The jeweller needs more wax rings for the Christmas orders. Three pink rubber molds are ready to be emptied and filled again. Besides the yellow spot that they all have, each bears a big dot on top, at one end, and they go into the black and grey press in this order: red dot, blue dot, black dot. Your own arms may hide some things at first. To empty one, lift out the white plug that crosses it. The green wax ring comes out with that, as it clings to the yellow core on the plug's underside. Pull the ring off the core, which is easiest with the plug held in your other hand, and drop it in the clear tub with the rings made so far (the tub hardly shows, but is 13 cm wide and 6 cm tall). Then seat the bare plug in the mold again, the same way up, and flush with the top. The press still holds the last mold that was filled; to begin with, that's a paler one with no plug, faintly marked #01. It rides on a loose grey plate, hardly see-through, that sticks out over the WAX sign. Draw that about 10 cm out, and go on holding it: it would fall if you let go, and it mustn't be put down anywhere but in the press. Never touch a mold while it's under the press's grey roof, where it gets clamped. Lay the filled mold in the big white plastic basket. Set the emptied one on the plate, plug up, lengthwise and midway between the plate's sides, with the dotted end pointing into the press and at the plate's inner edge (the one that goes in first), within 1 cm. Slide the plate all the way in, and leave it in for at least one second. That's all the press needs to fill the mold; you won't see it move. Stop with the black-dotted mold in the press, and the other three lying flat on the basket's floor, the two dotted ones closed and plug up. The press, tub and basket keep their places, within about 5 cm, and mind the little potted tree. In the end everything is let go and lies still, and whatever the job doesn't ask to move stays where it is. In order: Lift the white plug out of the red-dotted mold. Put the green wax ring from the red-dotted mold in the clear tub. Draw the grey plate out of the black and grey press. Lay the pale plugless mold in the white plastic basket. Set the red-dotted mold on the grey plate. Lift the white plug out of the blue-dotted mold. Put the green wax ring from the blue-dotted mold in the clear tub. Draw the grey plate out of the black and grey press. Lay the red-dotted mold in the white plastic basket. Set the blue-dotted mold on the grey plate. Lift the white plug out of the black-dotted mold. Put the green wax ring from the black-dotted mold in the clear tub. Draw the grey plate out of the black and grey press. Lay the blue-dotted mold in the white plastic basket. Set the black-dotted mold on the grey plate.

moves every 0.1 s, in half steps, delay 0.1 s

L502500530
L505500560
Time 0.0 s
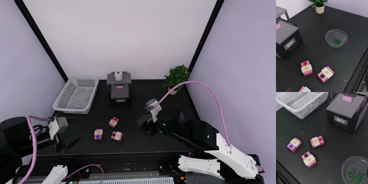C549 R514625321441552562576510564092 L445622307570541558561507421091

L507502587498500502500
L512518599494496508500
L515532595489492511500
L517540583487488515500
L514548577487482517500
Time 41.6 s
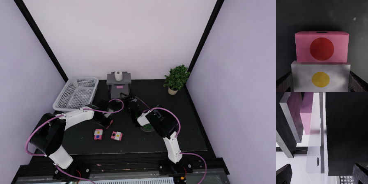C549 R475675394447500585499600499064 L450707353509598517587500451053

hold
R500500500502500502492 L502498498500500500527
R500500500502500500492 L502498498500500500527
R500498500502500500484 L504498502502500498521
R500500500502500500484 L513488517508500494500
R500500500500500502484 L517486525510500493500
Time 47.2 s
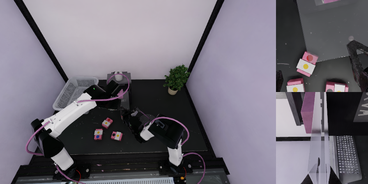C549 R477675368447499585499600501008 L468658363500589545600505492080

R506500498 L527500558510476499500
R504502504 L538494576514472497500
R504502504 L529500560510478499500
L515518559508480498500
L501528556506484500500
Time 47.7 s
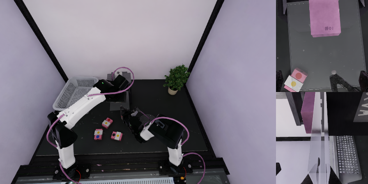C549 R477675368447499585499600501008 L475657373497587550600503502080

L501528562508484498500
L502526568508486498500
L501522560508486498500
L501506552510488497500
L502496544512488497500
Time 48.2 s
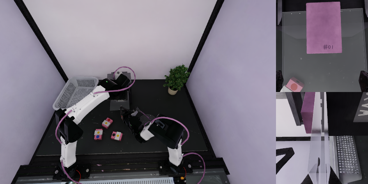C549 R477675368446499584499600501008 L475662381495586551600502506080

L500490540514490497500
L498494534512490497500
L497502526508490498500
L497506522506492500500
L497510512502494500500
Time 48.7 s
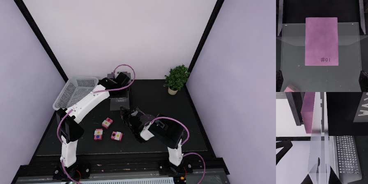C549 R477675368446499584499600501008 L475660384496584554600500508080

L498514506500494502500
L498516500498496502500
L498518496496496504500
L498520496496496504500
L498520496496496504500
L496518496496496504500
L496518498496496504500
L496518498496496504500
L496518498496496502500
L496518498496496502500
L498518498
L498518496
L498518496
L498518498
L498518498
L498518496
L498518496
L496538506494498504500
L493556516492498506500
L495554516492498506500
L497554522494498504500
L501554524
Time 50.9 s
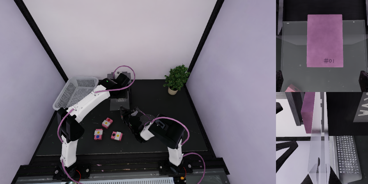C549 R477675368446499584499600501008 L474663385494585552600502508080

L501554524
L501554524
L501554524
L501550522
L501546518
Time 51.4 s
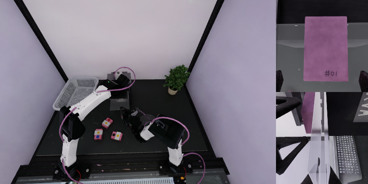C549 R477675368446499584499600501008 L474668387494585552600502508080

L501540514
L499534510
L504522508498500500500
L506512506500500498500
L506512504
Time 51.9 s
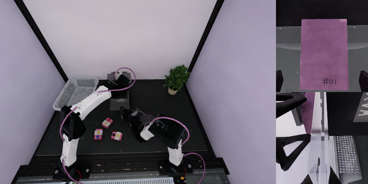C549 R477675368446499584499600501008 L474669388494585553600502508080

L506512504
L504514504
L504514504
L504512504
L504514504
L504514504
L504514504
L504514504
L504514504
L502514502
L502514502
L500514500
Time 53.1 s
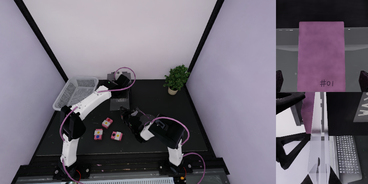C549 R477675368446499584499600501008 L475669389495584554600500508080

L500512500
L500512500
L500512500
L500512500
L500512500
L500512500
L500510500
L500510500
L498506500
hold
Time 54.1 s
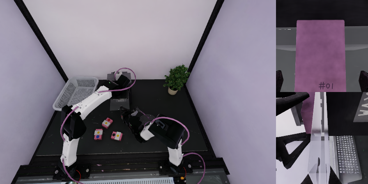C549 R477675368446499584499600501008 L475670389495585553600501508080

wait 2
L498502500500498502492
L498502500500498502492
L498502500500498502484
L498500500500498500484
L498498500500498500484
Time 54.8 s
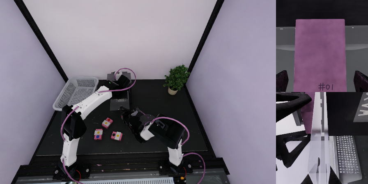C549 R477675368446499584499600501008 L475670389495585553600501508061

L498498500500498500484
L498498500500498500484
L498498500500498500484
L498498500500500500484
L498498500500500500484
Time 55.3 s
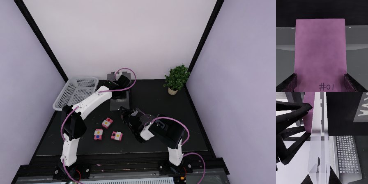C549 R477675368446499584499600501008 L475670389495585553600501508040

L498498500500500500484
L498498500500500500492
L498498500500500500492
L501482486500500500492
L501466474
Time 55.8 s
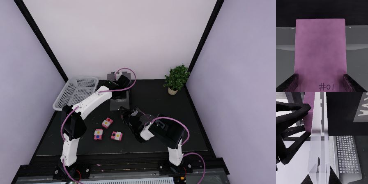C549 R477675368446499584499600501008 L475670389495585553600501508040

L479444453
L454420433
L424422436
L407424451504502498490
L401438472508504496490
L420456492508504496490
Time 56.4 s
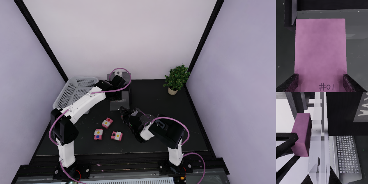C549 R477675368446499584499600501008 L463664380493587550600503510040

L430472506508508496490
L437476516510512495490
L429476522510512495490
L439466521512510495490
L442462527516512495490
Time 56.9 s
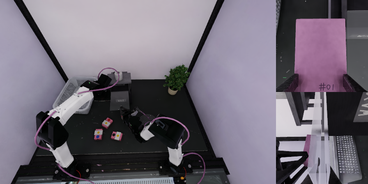C549 R477675368446499584499600501008 L446666382492588546599504511040

L446466531516514495490
L436474534514514495490
L444472531514512495490
L444474537514512495490
L450478539514514497490
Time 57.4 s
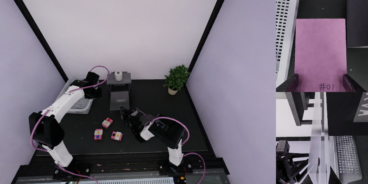C549 R477675368446499584499600501008 L432668387493588547599503510040

L443480547514514497490
L454482541514512497490
L451494549512512499490
L455502558510514499490
L450508565510516499490
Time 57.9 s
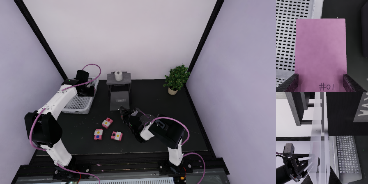C549 R477675368446499584499600501008 L421669392495587548600502507040

L457498560512512499490
L458488566516512497490
L462482572518514497490
L453486582518514497490
L458488570516512499490
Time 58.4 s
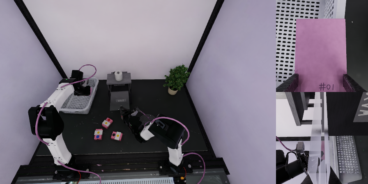C549 R477675368446499584499600501008 L409676401497588547600500505040

L458496568514512499490
L464498570514514499490
L461498582516514499490
L466496568516512499490
L466504564514512499490
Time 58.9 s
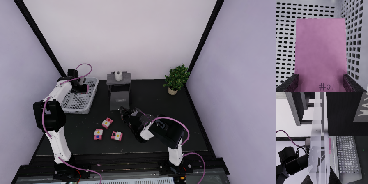C549 R477675368446499584499600501008 L399683411498588547600500503040

L468508566514512499490
L466510578516514499490
L472506567516512499490
L477518559514512499490
L483522553514510499490
